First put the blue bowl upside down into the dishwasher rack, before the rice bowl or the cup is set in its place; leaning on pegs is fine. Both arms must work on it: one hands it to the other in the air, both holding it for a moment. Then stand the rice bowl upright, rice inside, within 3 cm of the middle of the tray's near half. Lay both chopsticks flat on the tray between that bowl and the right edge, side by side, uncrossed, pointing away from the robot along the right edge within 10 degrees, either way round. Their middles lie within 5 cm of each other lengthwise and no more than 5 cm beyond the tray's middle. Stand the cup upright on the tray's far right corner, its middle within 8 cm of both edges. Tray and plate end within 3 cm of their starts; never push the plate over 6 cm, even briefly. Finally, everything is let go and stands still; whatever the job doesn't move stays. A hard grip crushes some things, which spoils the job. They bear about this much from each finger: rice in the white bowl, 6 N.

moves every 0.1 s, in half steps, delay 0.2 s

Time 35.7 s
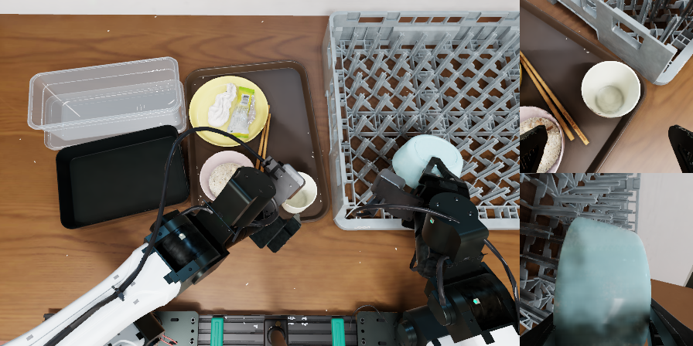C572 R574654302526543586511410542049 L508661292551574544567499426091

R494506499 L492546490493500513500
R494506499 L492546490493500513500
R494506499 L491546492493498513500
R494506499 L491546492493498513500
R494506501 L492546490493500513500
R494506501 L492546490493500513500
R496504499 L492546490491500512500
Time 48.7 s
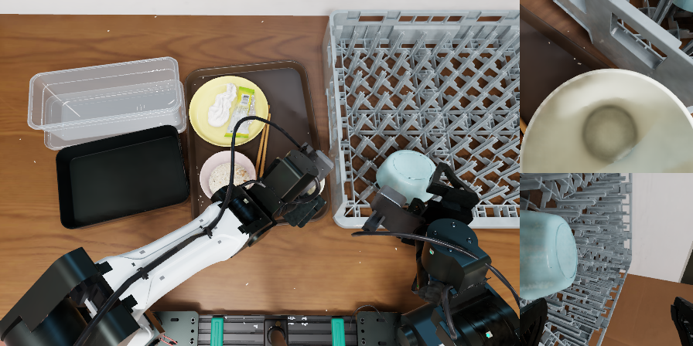C572 R572651295524539589513408537091 L522674304546578543569500427073

L478484575502488502500
L480510578499490506500
L480516578499492506490
L479514579499494504490
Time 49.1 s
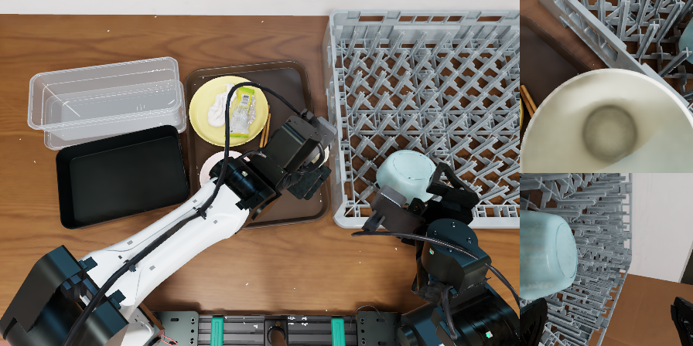C572 R572651295524539589513408537091 L522665315544575549574499433073

L483508580500494502504
L484508576500496502500
L484510578497496504500
L481512580497496504490
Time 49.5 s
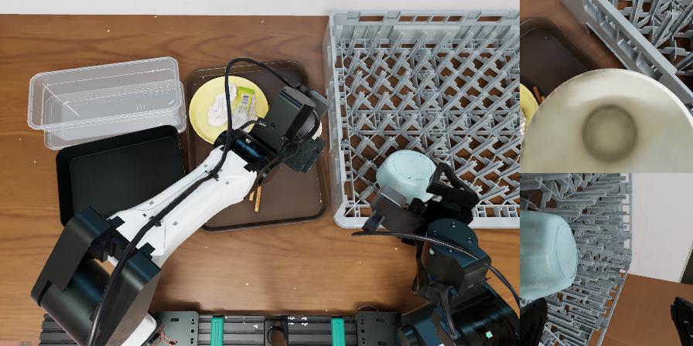C572 R572651295524539589513408537091 L520668329540577550579500438073

L484510578499496504490
L484508578500494502504
L485504583502494502500
L486502589502494500500
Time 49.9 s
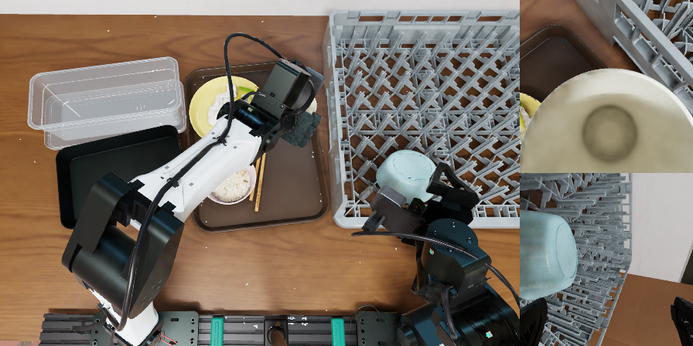C572 R572651295524539589513408537091 L518671341536578551581500442073

L485502562502496502490
L485504562500496502490
L486504569500496502504
L486504589502494500500
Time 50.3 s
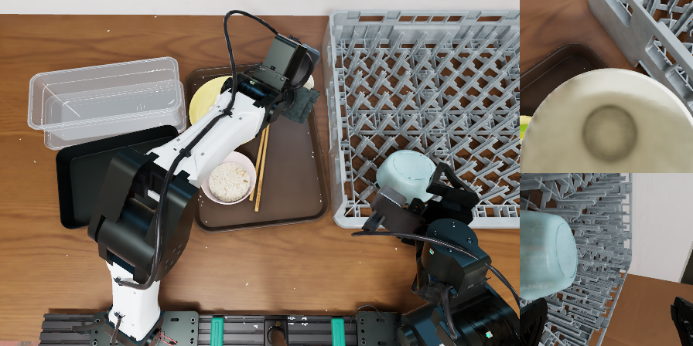C572 R572651295524539589513408537091 L518672353534578552584500446073

L481506563
L480520559500496502490
L483530562500496502490
L483538570500494502504
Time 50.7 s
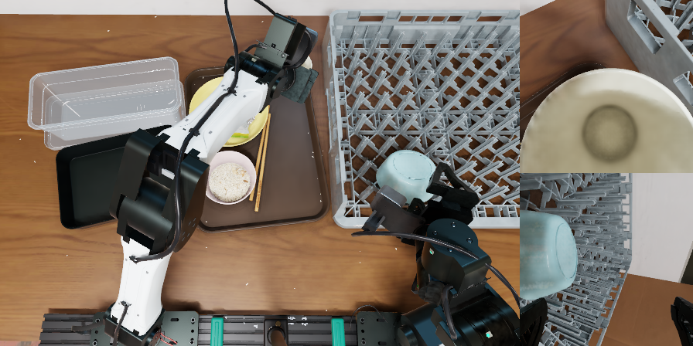C572 R572651295524539589513408537091 L517673365532578554586500449073

L478534547
L480538527500496502500
L483534515502496502500
L485536511
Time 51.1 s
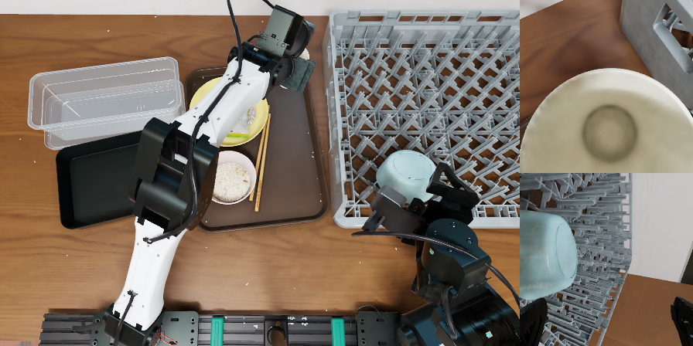C572 R572651295524539589513408537091 L517679373530579554587500451073

L481552504497494504500
L478556497493494505500
L477558493491494504500
L477552493493494505500
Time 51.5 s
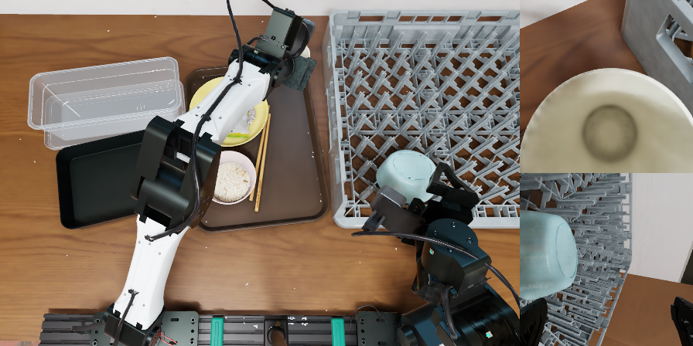C572 R572651295524539589513408537091 L518680376532576557587500451073

L477548495495494505500
L477548495495494505490
L479540494495494505504
L481532492493496505500
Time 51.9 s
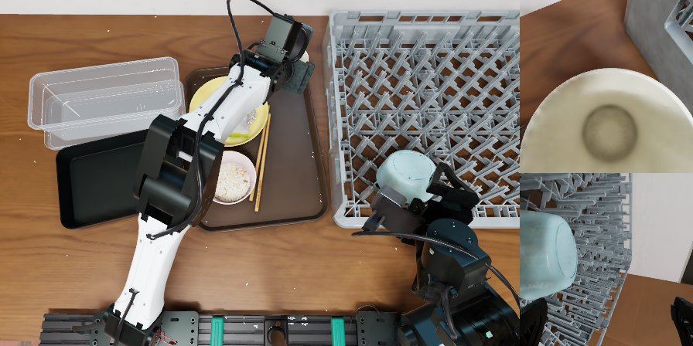C572 R572651295524539589513408537091 L518683376531576557588500453073

L483526492493496505500
L485524495495496505490
L485524495495496505490
L485524495495496505504
